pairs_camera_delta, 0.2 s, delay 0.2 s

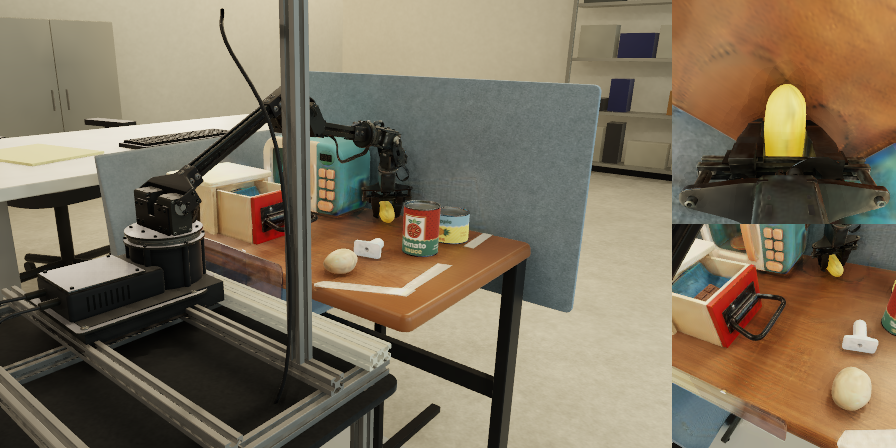R 102 -24 1146, -2 88 47, -100 2 -7, 28. Camera 321, 0 -96 -29

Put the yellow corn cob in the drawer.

position x=+1 y=-1 z=+1 rotation rx=+0.3 ry=+0.1 rz=-0.3 grip=-7
